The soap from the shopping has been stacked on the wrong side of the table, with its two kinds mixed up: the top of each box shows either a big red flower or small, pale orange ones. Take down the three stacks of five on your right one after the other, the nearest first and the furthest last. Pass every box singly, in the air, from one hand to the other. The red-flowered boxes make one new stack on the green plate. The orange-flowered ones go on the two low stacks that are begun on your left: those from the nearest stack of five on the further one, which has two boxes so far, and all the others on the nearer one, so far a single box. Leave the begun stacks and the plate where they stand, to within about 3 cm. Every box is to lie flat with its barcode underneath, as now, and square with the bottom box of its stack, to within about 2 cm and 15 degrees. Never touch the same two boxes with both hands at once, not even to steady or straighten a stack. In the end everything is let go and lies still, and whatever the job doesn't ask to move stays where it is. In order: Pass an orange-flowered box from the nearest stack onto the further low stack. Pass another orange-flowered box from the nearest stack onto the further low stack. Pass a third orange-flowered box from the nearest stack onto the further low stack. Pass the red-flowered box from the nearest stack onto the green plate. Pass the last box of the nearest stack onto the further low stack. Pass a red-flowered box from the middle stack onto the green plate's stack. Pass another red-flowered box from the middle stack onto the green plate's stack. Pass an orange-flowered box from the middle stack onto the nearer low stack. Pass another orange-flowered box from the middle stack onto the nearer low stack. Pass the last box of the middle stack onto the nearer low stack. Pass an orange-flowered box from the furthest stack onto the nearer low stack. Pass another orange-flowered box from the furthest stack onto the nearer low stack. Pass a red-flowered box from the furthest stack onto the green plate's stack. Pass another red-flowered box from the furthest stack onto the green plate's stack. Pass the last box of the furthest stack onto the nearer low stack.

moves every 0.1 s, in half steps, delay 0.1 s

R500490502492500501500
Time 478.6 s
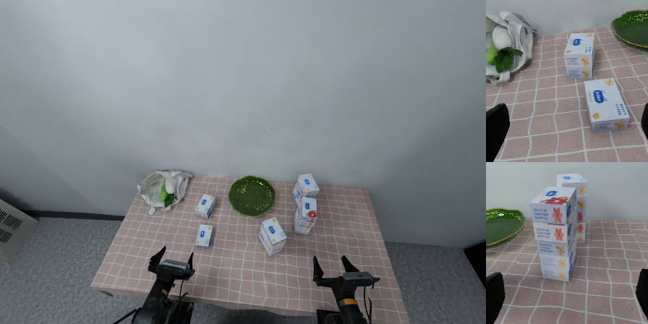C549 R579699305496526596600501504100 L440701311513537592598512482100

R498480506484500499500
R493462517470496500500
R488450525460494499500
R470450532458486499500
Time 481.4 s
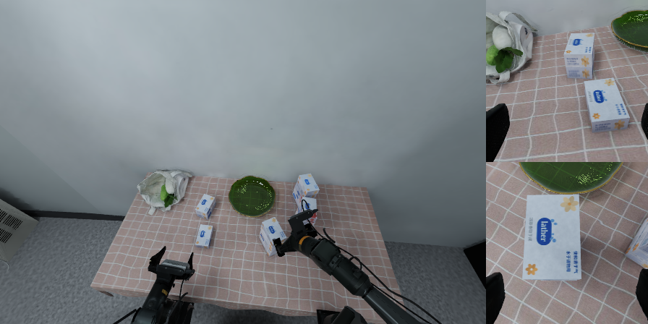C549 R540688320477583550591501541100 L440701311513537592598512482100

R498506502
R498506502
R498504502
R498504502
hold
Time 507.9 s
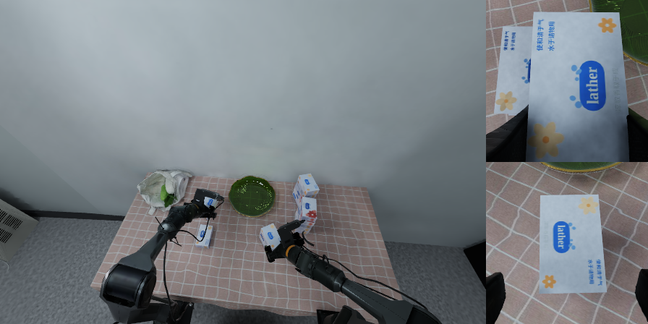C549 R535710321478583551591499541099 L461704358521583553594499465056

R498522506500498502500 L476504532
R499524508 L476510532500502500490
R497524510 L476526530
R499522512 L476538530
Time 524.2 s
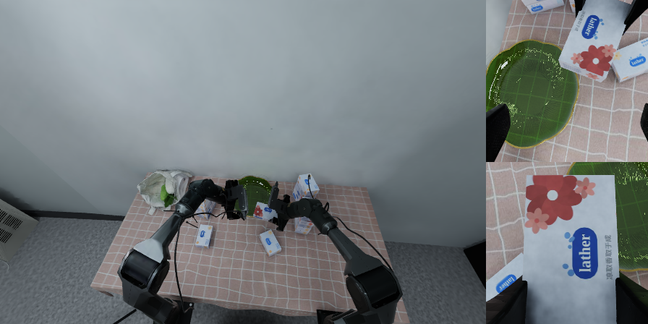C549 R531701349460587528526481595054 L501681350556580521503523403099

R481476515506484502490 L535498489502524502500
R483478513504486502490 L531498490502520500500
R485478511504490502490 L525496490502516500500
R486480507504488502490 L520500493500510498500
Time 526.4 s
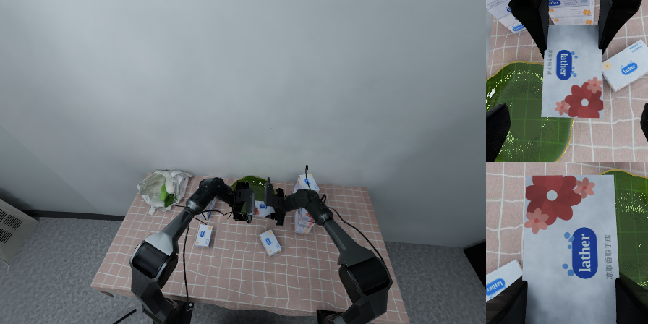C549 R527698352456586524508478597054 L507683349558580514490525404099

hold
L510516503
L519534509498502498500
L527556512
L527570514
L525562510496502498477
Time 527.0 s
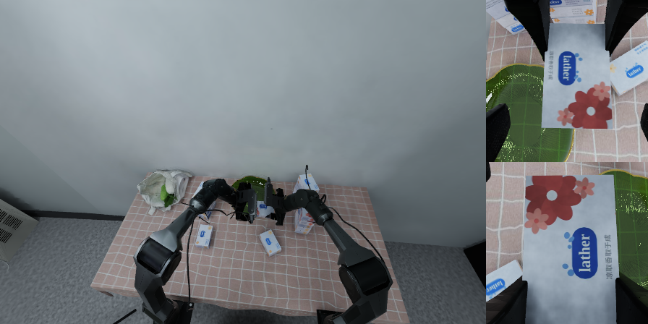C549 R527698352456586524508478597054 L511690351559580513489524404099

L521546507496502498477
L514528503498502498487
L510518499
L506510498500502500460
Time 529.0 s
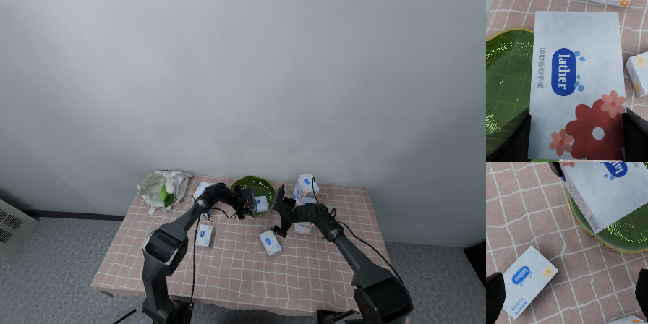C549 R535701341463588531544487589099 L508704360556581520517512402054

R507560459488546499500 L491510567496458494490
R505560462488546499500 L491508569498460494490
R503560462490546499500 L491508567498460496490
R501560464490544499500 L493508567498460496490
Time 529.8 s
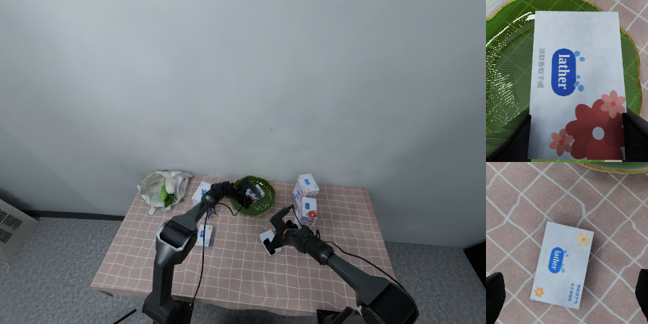C549 R534716327479591535583499555099 L507713377546583533557501418054

R501544484494522496500 L499498538504478498490
R503544486494516496500 L502496532504480498490
R503546486494514496500 L504496530504482496490
R503542486496512496500 L504494528504484496490
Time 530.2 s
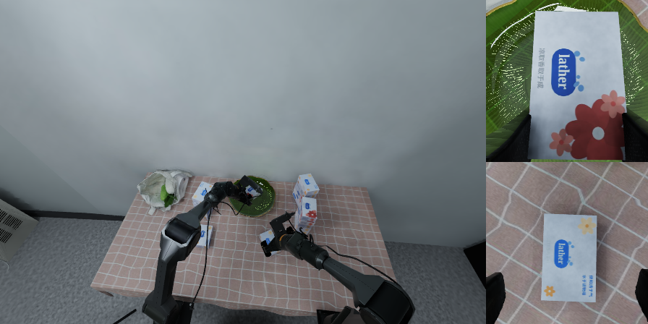C549 R533720325482592535590501543099 L506717380542584535567498426054

R503536490496508496500 L504490526506488498490
R505536492498502494500 L506490522508492497490
R506536494498498494500 L505490520510496497490
R506538494498496494500 L507492518510498497490
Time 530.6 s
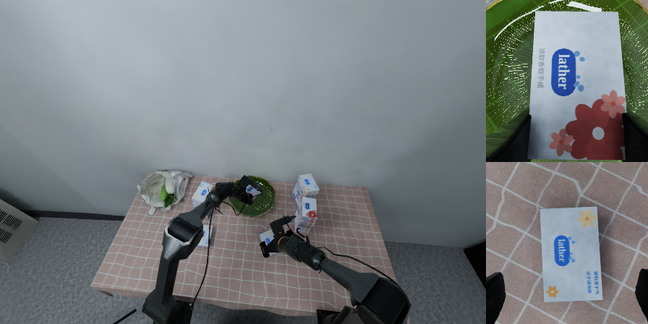C549 R533723324484592535592501538099 L506719382540584537570497429054

R506536494498494494500 L505494516508500497490
R506530494498494494500 L505490512508500497490
R506526494498494494500 L505486512508500497490
R506522494500496494500 L505482512508500497490
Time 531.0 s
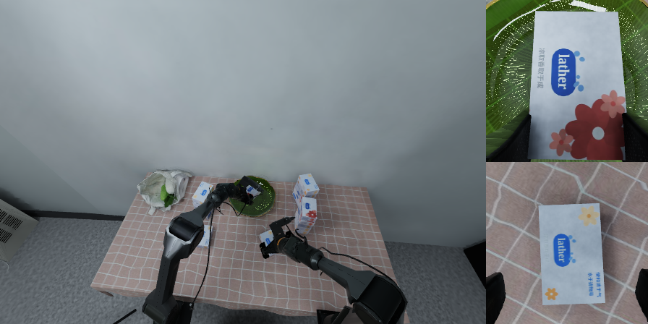C549 R533725324484592535592501539099 L507721382540584537571497429054

R506520494500496494500 L505482510508500497490
R506520494498496496500 L505482510508500497490
R506520494498494496500 L505482510508500497490
R506516494498494496500 L503484508506500500490
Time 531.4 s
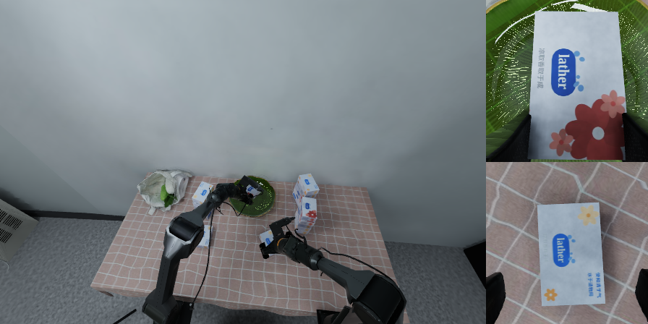C549 R533726324485593535592501539099 L507720383540583538571498430054

R504510496 L502486506
R502504498 L500488504
L500488504
L500488504
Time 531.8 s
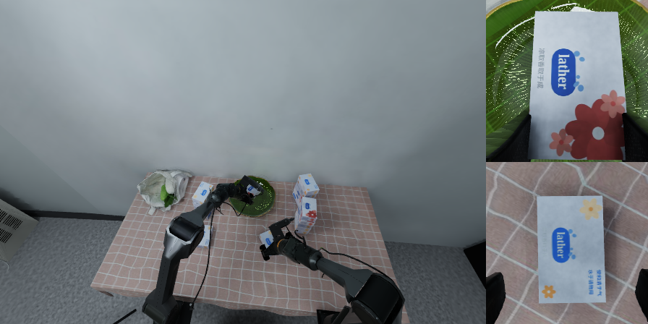C549 R534727323485593534591500541099 L507720383540583539571499429054

L500490504
L500494502
hold
hold
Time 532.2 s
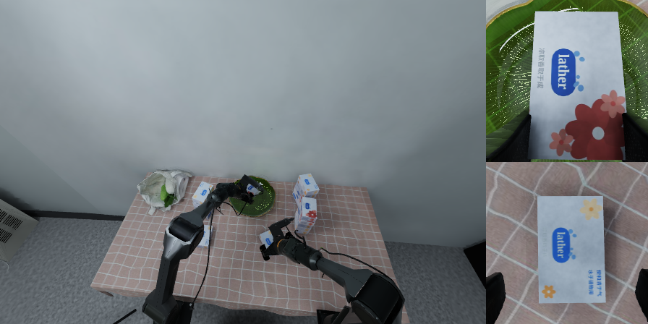C549 R534727323485593534591500541099 L507719384540582540571500429054

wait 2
R500512500 L502516502
R500524500 L502534504
R500532500 L504550504
R502534502 L504566502
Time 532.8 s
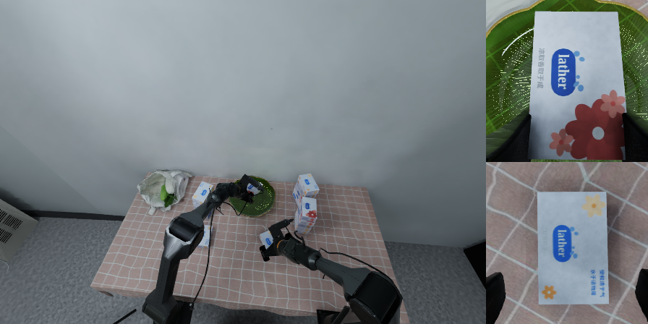C549 R534730323485593533591500541099 L508720385541581542571501430054

R502532504 L504576498
R500532504 L502576496
R500528506500502500477 L502568496
R502524506500502500477 L502562496
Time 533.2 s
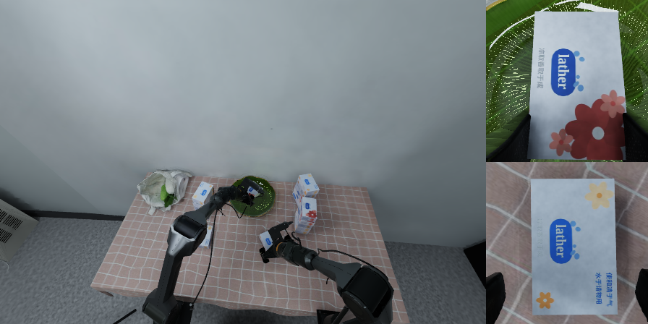C549 R534736323485593533591500541089 L509728386541581542571501429055

R502518504500500500488 L502548496498502502490
R502512504 L502540496
R502506504502502500460 L502532494496500502525
R504502504502502500460 L500526494494500500525
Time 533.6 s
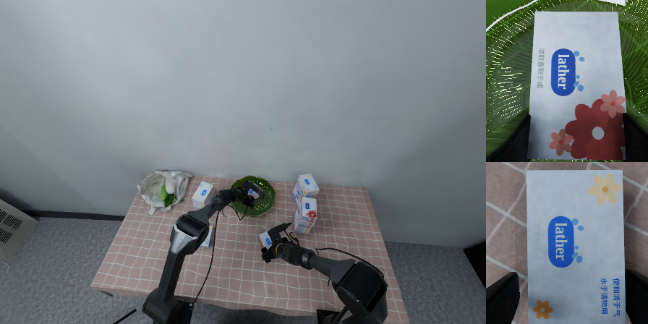C549 R534738323485593532591500541063 L509732386541581542570502429057

R504500504502502500460 L497524492494500500521
R502500502500500500460 L497524492
R502500502500500500460 L495524492
R502500502500500500460 L495524492494500502500
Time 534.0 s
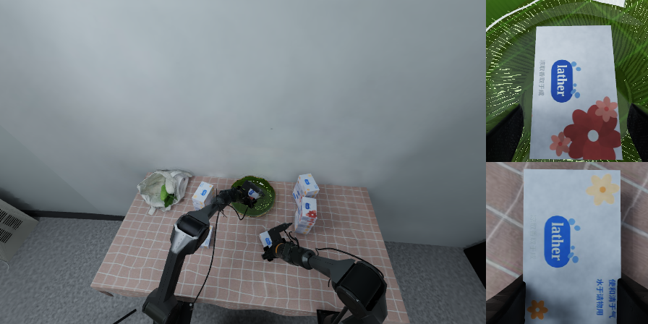C549 R534738323485593533591500541055 L510732387541581543571501429078

L495522492
R502486502500498500490 L493506488
R502472502502494498490 L489488487
R501450508504484498490 L484458473500508502522
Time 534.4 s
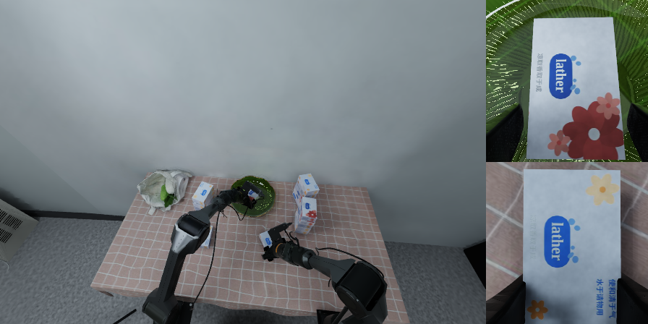C549 R534738323485593532591500542055 L509734386541581541571501429078

R499428518508474495490 L481432463502516500522
R494416531510464497490 L481412453508528499512
R491412537512460497490 L478406449510536499500
R489416541512456495490 L482408441512542499500
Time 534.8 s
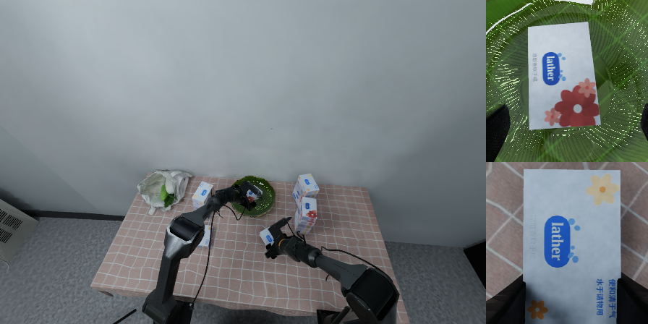C549 R535729326483593532583496556055 L507722380546580539561503421099

R489416545512456495490 L483410437512544501500
R489418547512456495490 L485412433510544501500
R489418547510456497490 L487412431510542499500
R487418547510456497490 L489414429510542499500
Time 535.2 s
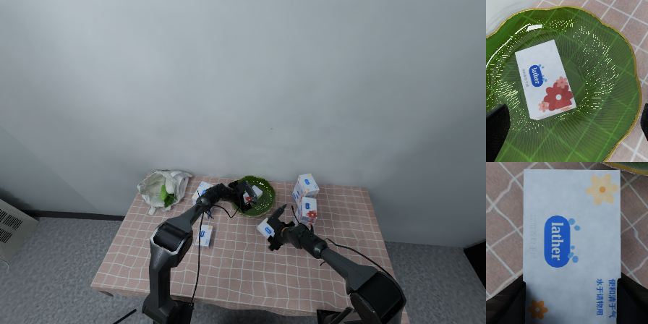C549 R535718334479593531566490574055 L505707371554577534541511409099

R488420549512456497490 L488416425510544499500
R486426549512456497490 L490418424510544499500
R484430549510456495490 L490418423510544499500
R480430550510456495490 L492422424508544499500
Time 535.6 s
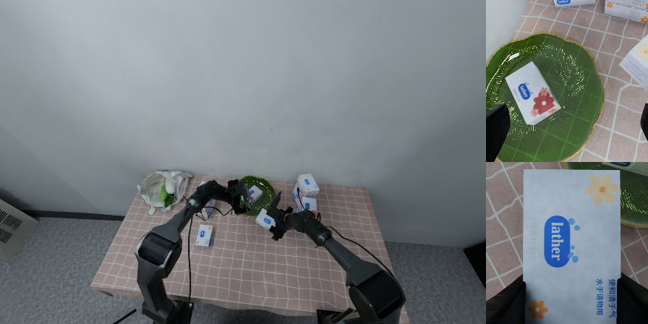C549 R534708343474592530546485587055 L503693361562574525518518403099

R475430548510456495490 L495426426510544501500
R475444536508460497490 L500442442508538499500
R474458524506468498490 L503458456508530499500
R477470514506474500490 L502474470506524500500
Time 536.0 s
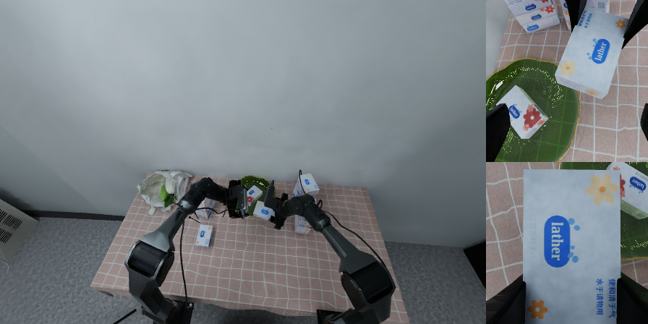C549 R532701350471592527526480595055 L503684352566573515498522403099

R479474510504478500490 L502478476504518500500
R482476505504486502490 L501482482502512500500
R484478503504488502490 L503490488502506500500
R484480501504488502490 L508498493
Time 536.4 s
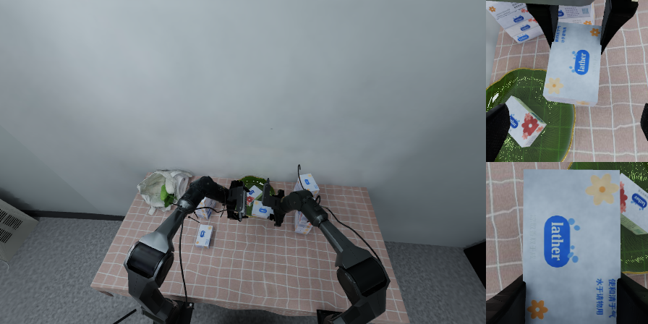C549 R530700352470592525517479596055 L504682350567573512491524403099

R482482501504484502490 L508504495
R482482499504484502490 L510506495
R484480499504488504490 L508506495
R486480499504494504490 L506506496
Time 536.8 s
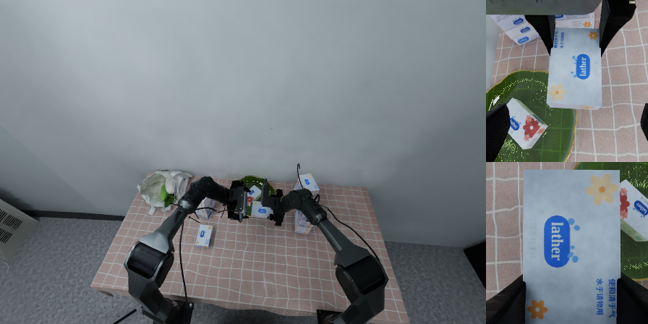C549 R529700352469592524509478597055 L505682350567573512490526404099

R488480501502496504490 L504506494
R488480501 L502506494
R488480501 L502506494
R490484499 L502506494
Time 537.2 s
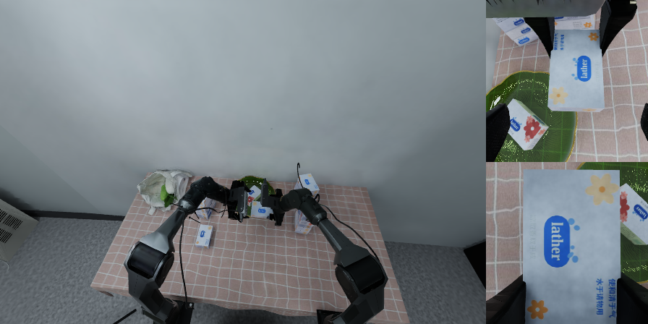C549 R528699352468592524508477597055 L505682350567573512490526404099

R494490498 L502506496
R496494498 L502504498
R498494498
R500496500
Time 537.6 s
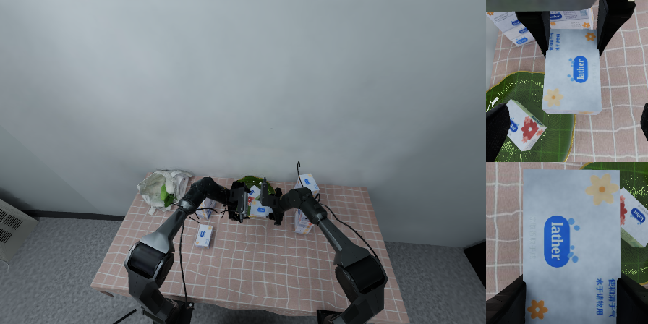C549 R528698352467591524508477597055 L505683349567573512490525404099

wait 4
L514518503498502498500
L531536506
L543556513496502498500
L545568517498502498500
L531548514
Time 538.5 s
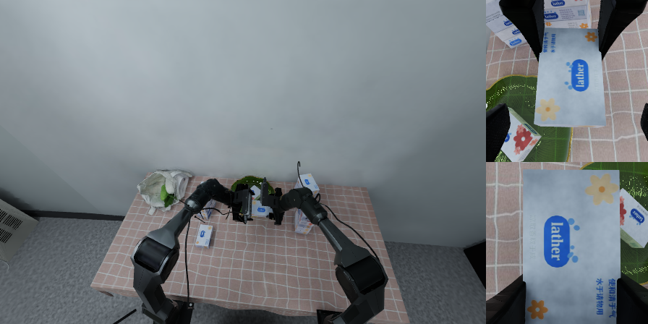C549 R528698352467591524508477597055 L511691350568573509489522403099

L521534510500502498477
L517522509500502496477
L513516507500502498487
L511510507
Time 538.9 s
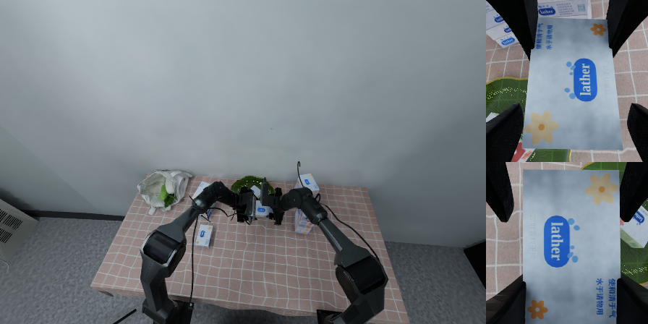C549 R528698352467591524508477597055 L514697351569572507488520403077

L506502506502502498460
L502496506504500498460
L502494504504502498460
L502494502502502500460
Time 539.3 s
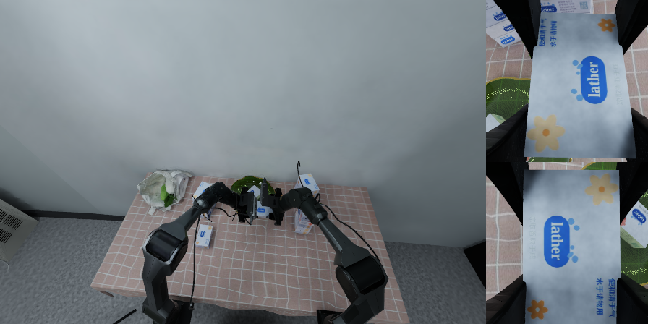C549 R528698352468592524508478597055 L514698352569572507489521403060

L502494502502502500460
L502494502502502498460
R502498502502502502540 L502494500
R506498502502502502540 L500494500
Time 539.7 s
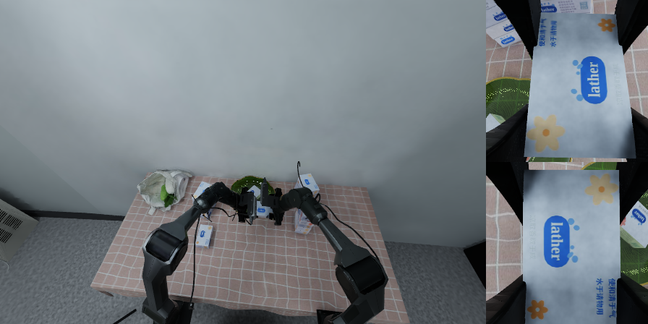C549 R528697352467591524508477597061 L514698352569572507489521403060

R518496499500508502539 L486494503500494498490
R531500492498514502518 L472492504498486498490
R543504487496526504500 L458490503496474496490
R545504487494538506500 L446484508496464496490
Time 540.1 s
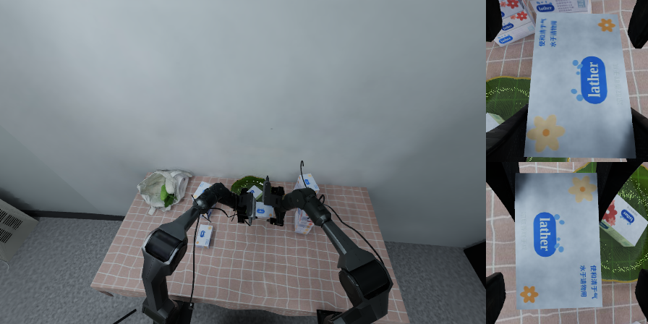C549 R530694352466589529514474596099 L512699351569572508491520402060

R545504489495546508500 L443480510496458494490
R547504490495548508500 L442478508496458494490
R551506490496548506500 L442478508496458494490
R553506490496548506500 L440478506496456494490
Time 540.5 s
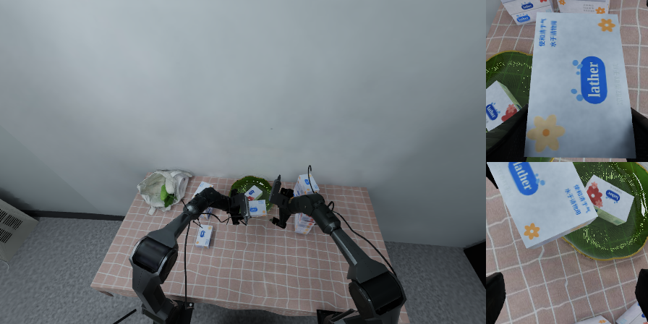C549 R536691350468587537540477589099 L504697351567571520511517402060

R553506490496548506500 L440480506496456494490
R552506492496548506500 L440480506496456494490
R552506492496550506500 L440480506496458494490
R554506492496550506500 L438478507496458494490
